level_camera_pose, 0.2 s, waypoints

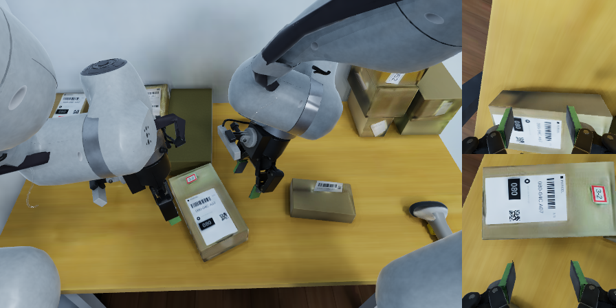R 41 620 441, -34 92 -18, -44 1 90, 73. L -128 617 370, 15 98 -11, -41 16 90, 71. Camera 716, 1 76 65, 100 -1 0
R510655360466592482456501590073 L468654342515598489459516590071

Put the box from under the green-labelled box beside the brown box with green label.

R508656361463591483457500590072 L467655343514599491458515590071
